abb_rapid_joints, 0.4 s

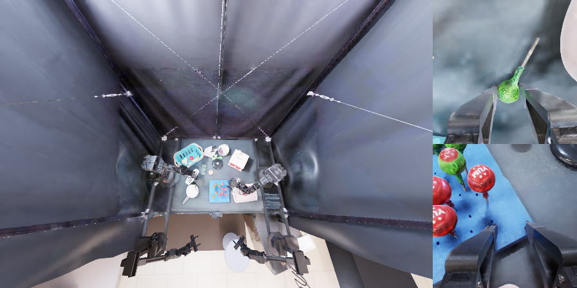R joints 34 11 50 86 -47 -38, -68 -98 30, 37 72 -59, 90 -43 4, 31. L joints -5 -4 51 0 43 30, -17 233 14, 0 1 -100, -82 58 0, 25. Camera -252 44 1246, 44 -3 -90, 0 -100 3
T_ROB_R: MoveAbsJ [34.1,11.0,50.0,85.5,-46.5,-38.4], vmax, fine, tool0;
T_ROB_R: g_MoveTo 31.5;
T_ROB_L: MoveAbsJ [-4.9,-4.3,51.2,-0.3,43.1,29.7], vmax, fine, tool0;
T_ROB_L: g_MoveTo 24.9;

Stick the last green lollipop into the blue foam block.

T_ROB_R: MoveAbsJ [33.9,11.2,49.5,85.6,-45.7,-38.4], vmax, fine, tool0;
T_ROB_R: g_MoveTo 30.8;
T_ROB_L: MoveAbsJ [-4.9,-12.1,46.4,-0.3,55.4,30.0], vmax, fine, tool0;
T_ROB_L: g_MoveTo 8.8;
